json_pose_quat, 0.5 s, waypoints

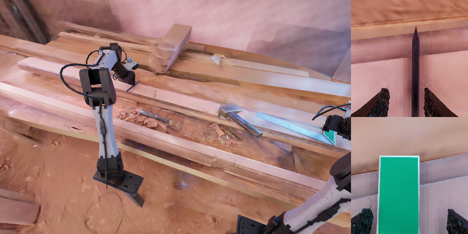R 464 -517 148, 39 -19 -90, -24 -97 10, 71. L 483 492 102, 34 -12 -93, -16 -99 7, 34. Camera -122 3 742, 57 20 -80, 34 -94 1
{"right": {"position": [0.464, -0.517, 0.148], "rotation": [0.073, 0.968, -0.109, 0.211], "gripper": 0.071}, "left": {"position": [0.483, 0.492, 0.102], "rotation": [0.048, 0.981, -0.071, 0.176], "gripper": 0.034}}

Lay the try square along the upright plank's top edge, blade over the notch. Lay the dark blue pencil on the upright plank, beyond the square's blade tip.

{"right": {"position": [0.462, -0.509, 0.134], "rotation": [0.068, 0.972, -0.105, 0.199], "gripper": 0.070}, "left": {"position": [0.481, 0.488, 0.089], "rotation": [0.042, 0.983, -0.067, 0.166]}}
